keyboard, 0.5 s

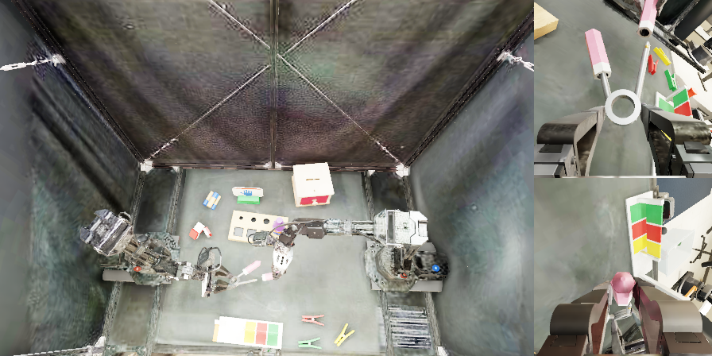R 18 1084 163, -32 74 -59, -20 -66 -73, 21. L -138 1148 147, 92 38 -11, 13 -54 -83, 38. Camera 1239, -1 90 44, 100 1 0

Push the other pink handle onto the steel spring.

R> a2 f2 s1 x21 L> x38
